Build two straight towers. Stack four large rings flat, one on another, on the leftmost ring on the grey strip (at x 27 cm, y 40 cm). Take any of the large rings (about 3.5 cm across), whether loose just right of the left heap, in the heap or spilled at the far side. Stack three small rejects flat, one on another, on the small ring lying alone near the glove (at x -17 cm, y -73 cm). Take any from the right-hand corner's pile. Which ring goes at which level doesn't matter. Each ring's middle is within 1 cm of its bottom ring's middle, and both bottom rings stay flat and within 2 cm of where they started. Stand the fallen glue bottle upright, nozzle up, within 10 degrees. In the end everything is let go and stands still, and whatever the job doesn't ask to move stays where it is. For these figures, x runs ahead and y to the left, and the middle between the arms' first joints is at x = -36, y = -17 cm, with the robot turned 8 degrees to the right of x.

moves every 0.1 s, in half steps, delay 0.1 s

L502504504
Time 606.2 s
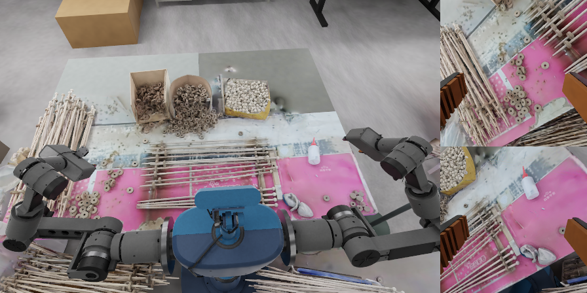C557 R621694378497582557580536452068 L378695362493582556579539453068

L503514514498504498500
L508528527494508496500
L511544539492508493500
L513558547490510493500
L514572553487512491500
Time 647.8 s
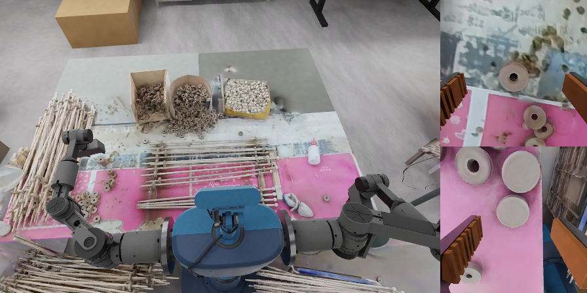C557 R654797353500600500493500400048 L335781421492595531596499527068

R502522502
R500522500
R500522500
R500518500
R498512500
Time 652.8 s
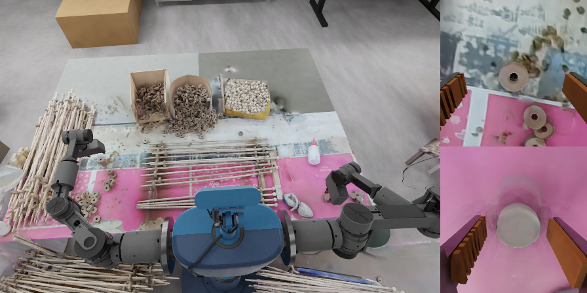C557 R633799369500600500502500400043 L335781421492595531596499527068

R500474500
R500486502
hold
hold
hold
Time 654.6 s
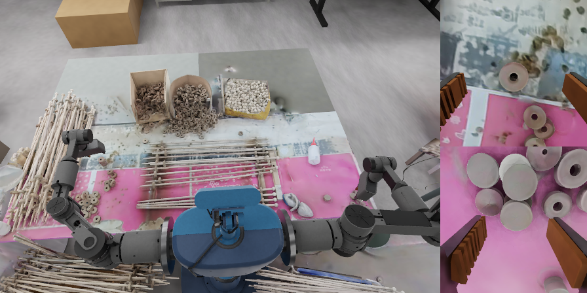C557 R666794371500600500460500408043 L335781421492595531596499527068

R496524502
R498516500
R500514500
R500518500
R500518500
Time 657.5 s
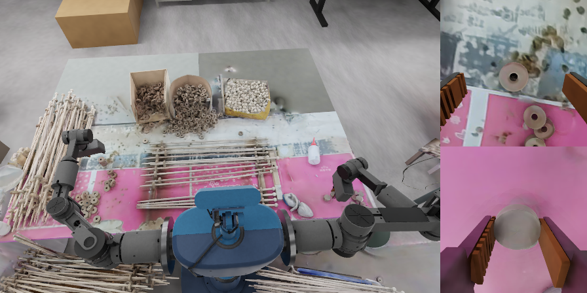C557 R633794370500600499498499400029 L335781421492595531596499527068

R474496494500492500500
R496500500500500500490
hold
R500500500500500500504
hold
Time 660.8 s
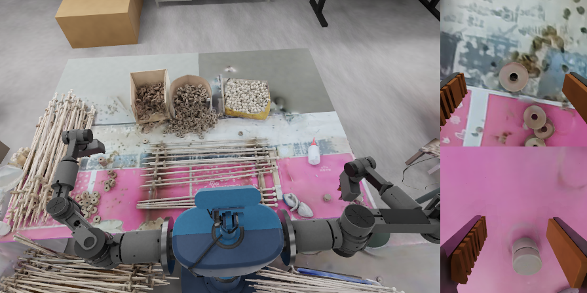C557 R654794370500600499474499403042 L335781421492595531596499527068

R627496483502548500500
R581496486502530500500
R528498494500510500500
R504498498
hold
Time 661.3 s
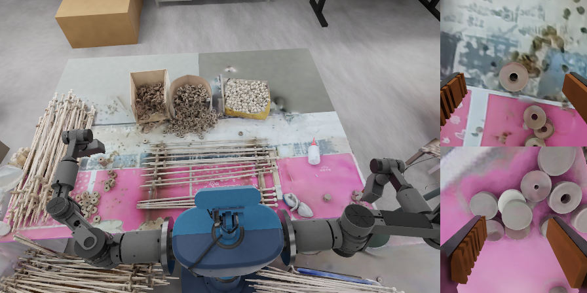C557 R673793368500600500452500412042 L335781421492595531596499527068

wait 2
R498512502
R498522502
R498524500
R498518500
R500516500
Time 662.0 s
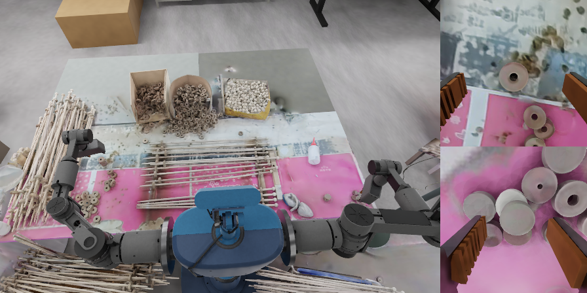C557 R672797368500600499452500412042 L335781421492595531596499527068

R500516498
R500516498
R500510500
R500508500
R500510500
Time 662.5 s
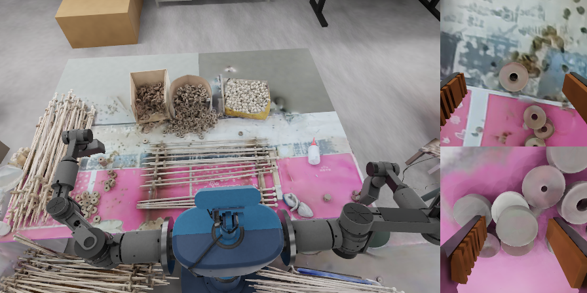C557 R672801368500600499452500412042 L335781421492595531596499527068

R498506500500500500478
R500500500500500500478
R502500500500500500494
R500500500500500500494
R500500500500500500494
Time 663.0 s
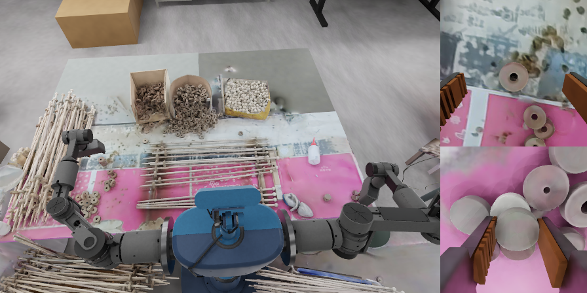C557 R672801368500600499452500412027 L335781421492595531596499527068

R500488500500500500504
R500476500
R500472500
R500472500
R502482502
R500494502
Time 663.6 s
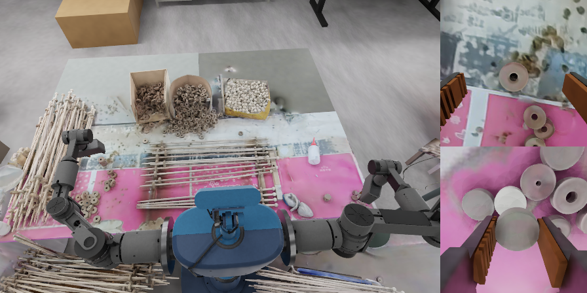C557 R672796368500600499452499412027 L335781421492595531596499527068

hold
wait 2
R488500503
R455500509
R419498514498500502500
R391494516
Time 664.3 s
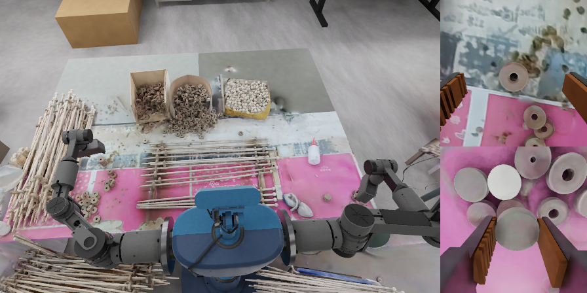C557 R662795369499600499451499413027 L335781421492595531596499527068

R377490514
R379488506
R392486499
R416486496502498498500
R450490497
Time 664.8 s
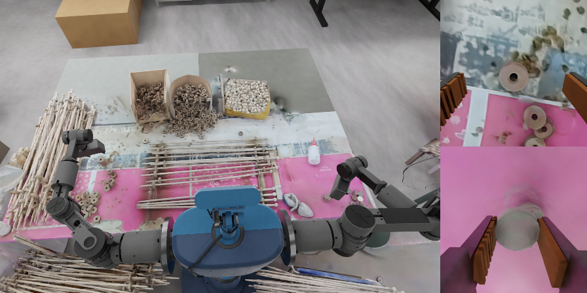C557 R633792371500600499451499413027 L335781421492595531596499527068

R482496499
hold
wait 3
R506510496
R510518495
R510518495
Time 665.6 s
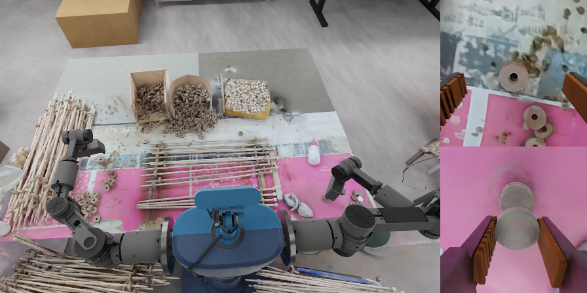C557 R631793370500600499452500412027 L335781421492595531596499527068

R508516495
R508514495
R504510496
R502506498
R500504500500500500540
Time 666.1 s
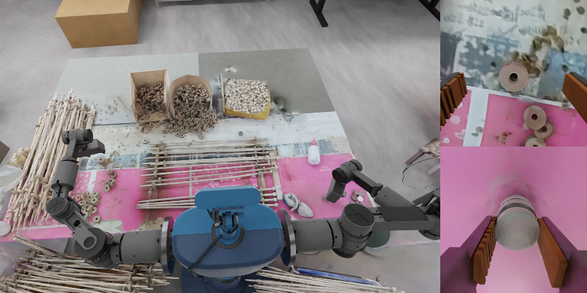C557 R633796369500600499452499412027 L335781421492595531596499527068

R500502500500500500540
R500500500500500500516
hold
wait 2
R500488500
R500476500
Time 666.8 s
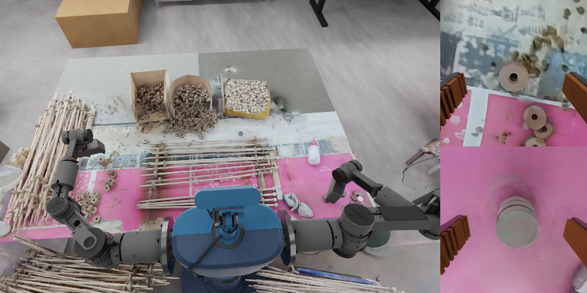C557 R633796369500600500452500412067 L335781421492595531596499527068

R500472500
R500472500
R500472502
R500482502
R500496500
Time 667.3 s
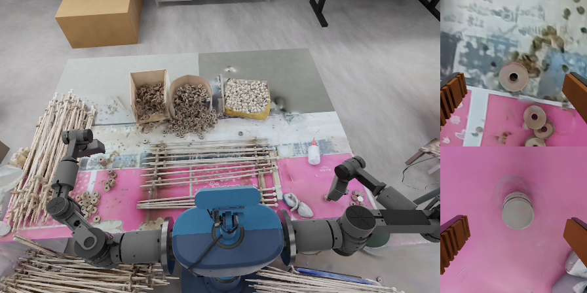C557 R633789369500600500452500412067 L335781421492595531596499527068

hold
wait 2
R502500506500502500500
R505500520502510500500
R509500539502518500500
R512502557502526500500
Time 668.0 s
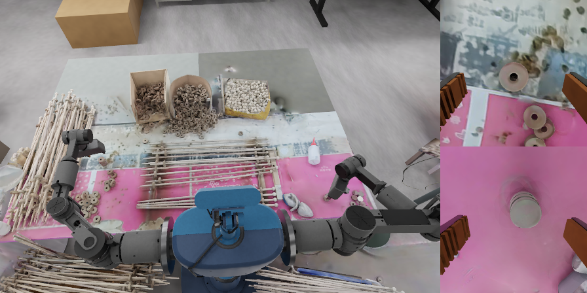C557 R635789374501600500445501416067 L335781421492595531596499527068

R509502571502534500500
R506500581502540500500
R504498590504544500500
R499494596504546500500
R491492600504548500500
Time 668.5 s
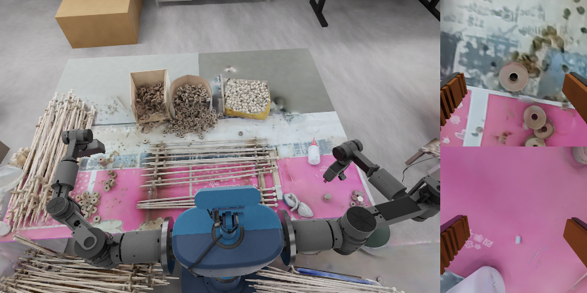C557 R637789394501600503419503442067 L335781421492595531596499527068

R483490597504550502500
R478486593506550502500
R474484586506548502500
R471484576504544502500
R469484566504540502500
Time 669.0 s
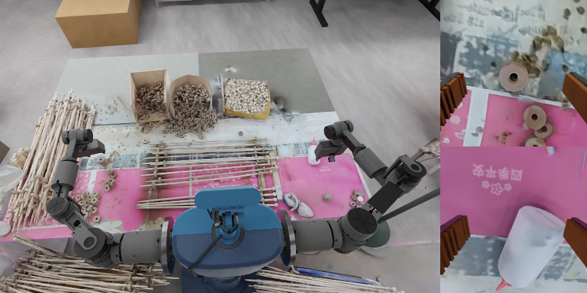C557 R632785421502600507400502492067 L335781421492595531596499527068

R468484556504534504500
R473486542502528504500
R480490531502520502500
R487494517502510500500
R494498506
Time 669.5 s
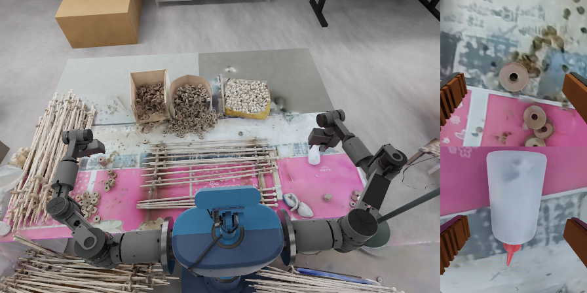C557 R627782430501600508401500515067 L335781421492595531596499527068

hold
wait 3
R502512500
R504524500
R504528500
R504526500
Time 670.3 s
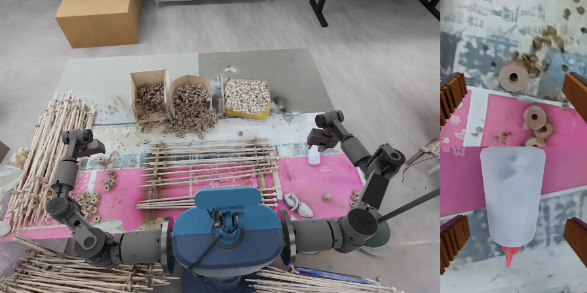C557 R627785431501600509401500516067 L335781421492595531596499527068

R504526500
R504528500498502500500
R504528502
R500522500
R500522500
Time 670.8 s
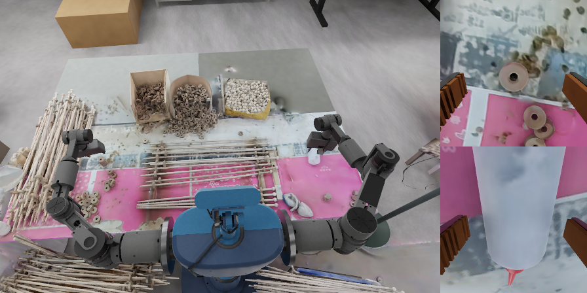C557 R628792431501600508402500517067 L335781421492595531596499527068

R502526500
R500528500
R500528500
R498522498
R500516498
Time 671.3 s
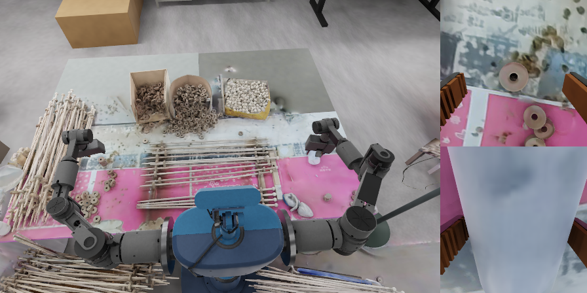C557 R628799431501600508402500517067 L335781421492595531596499527068

R500508500500500500488
R500502500500500500488
hold
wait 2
R501494490500484500506
R503488480500466500500
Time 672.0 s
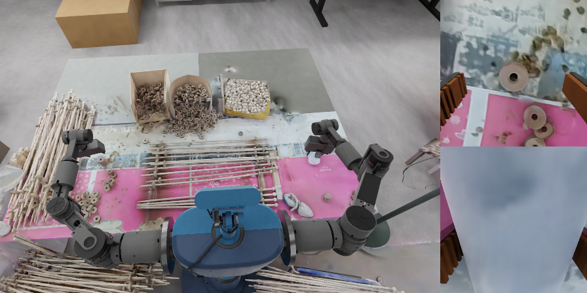C557 R627800430501600508401500511059 L335781421492595531596499527068

R507490488500480500500
R505496488500482500500
R503500480500468500500
R506500476500464500500
R506500476500464500500
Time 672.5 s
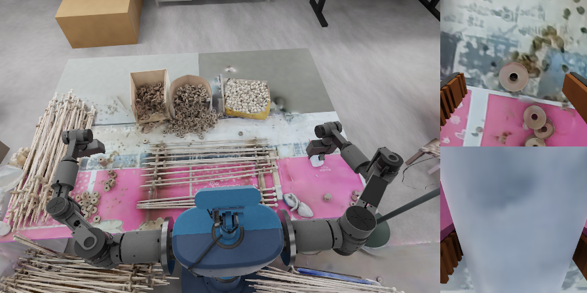C557 R628798426499600508402500482059 L335781421492595531596499527068

R506500476500466500500
R506500478500464500500
R506500478500464500500
R506500476500466500500
R506500476500464500500
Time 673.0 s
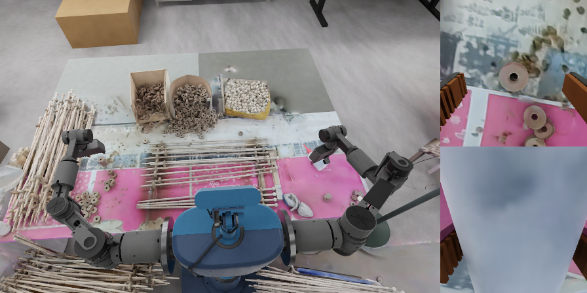C557 R629799419496600507414500448059 L335781421492595531596499527068

R506500478500464500500
R506500478500466500500
R504500476500466500500
R506502476500464500500
R506504478500464500500
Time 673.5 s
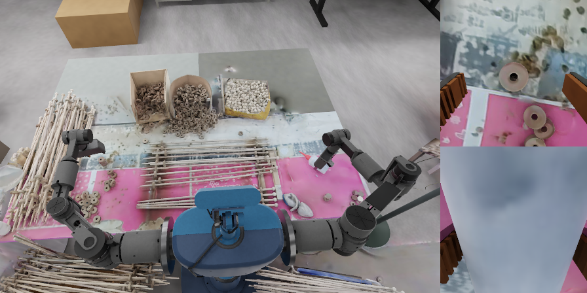C557 R631799413494600505438500421059 L335781421492595531596499527068

R503502486500482500500
R500504496
R500508500
R500506500500500500514
R500502500500500500509
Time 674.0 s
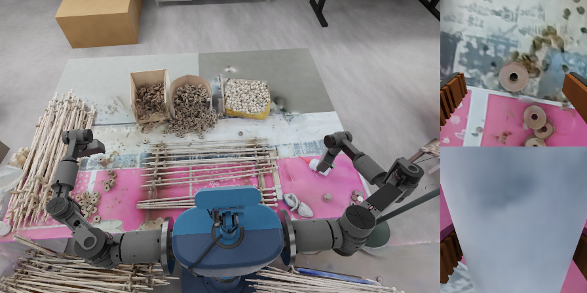C557 R631800411493600505445500416062 L335781421492595531596499527068

hold
hold
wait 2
R502500498491500487500
R502502498482500475500
R498500500482498473500
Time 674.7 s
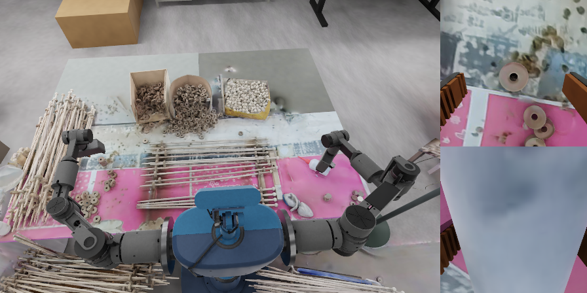C557 R632801411500600500444500417068 L335781421492595531596499527068

R498498500482498471500
R498500500480498471500
R496500500480498471500
R496500500482500471500
R496500500482500473500
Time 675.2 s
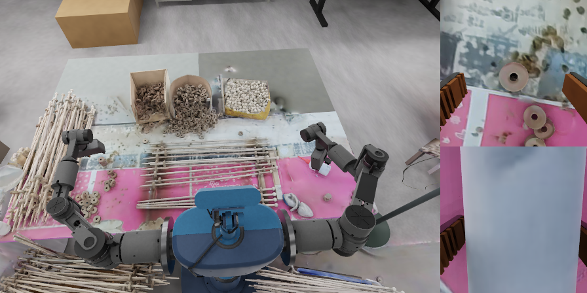C557 R633800411530593480444501417068 L335781421492595531596499527068

R496500500489498485487
R492500501498498498487
hold
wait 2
R500488500507500513506
R498478500516500527500
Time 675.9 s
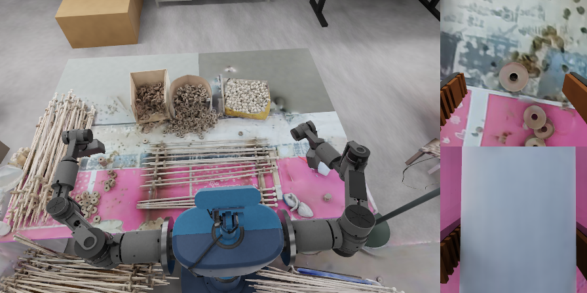C557 R631800411533592478446499416059 L335781421492595531596499527068

R504476500520500529500
R504478500520502529500
R504482502520502531500
R504486502520500531500
R502488500520500529500
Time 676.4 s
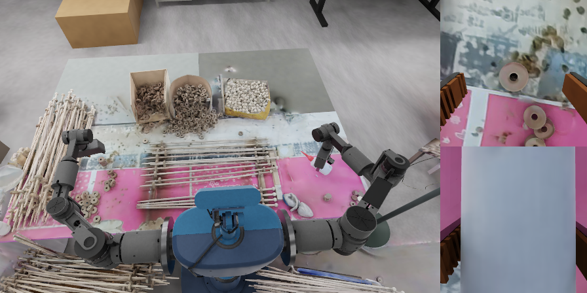C557 R631795411504600496446499416059 L335781421492595531596499527068

R500488500520502529500
R500490500520502531500
R502492502520502531500
R502494500518502531500
R500494500518502531500
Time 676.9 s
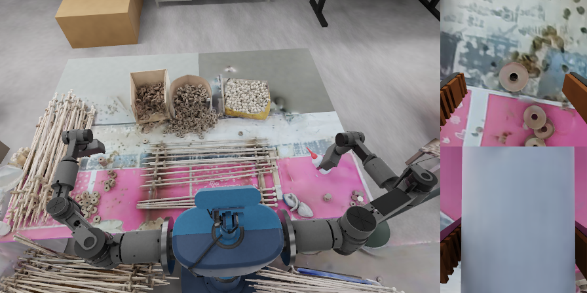C557 R630792412474595515447499415059 L335781421492595531596499527068

R500494500518504531500
R500496500518504531500
R500498502520502531500
R500498502520502531500
R498498500518504531500
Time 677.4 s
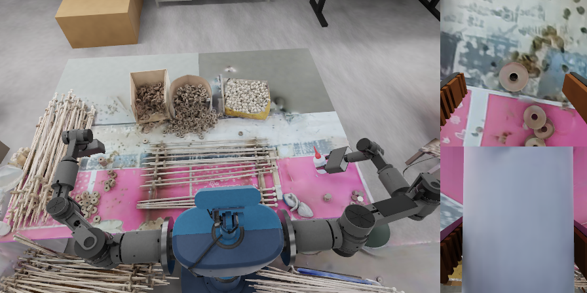C557 R628791412447578532447499415059 L335781421492595531596499527068

R498498500518504531500
R500498500518504531500
R498498502518504531500
R496498502518504531500
R496498500520504531500
